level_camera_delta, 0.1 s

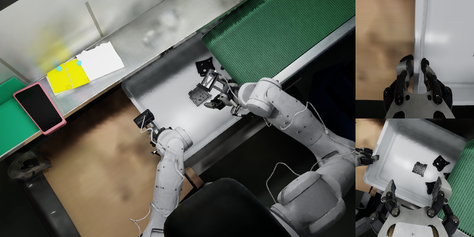R 124 1102 354, -56 77 31, 48 0 88, 101. L -74 1230 226, -26 92 31, 76 0 64, 20. Camera 1305, 0 97 23, 100 0 0

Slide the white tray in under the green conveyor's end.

R500500500500500500501 L509504515500498500480
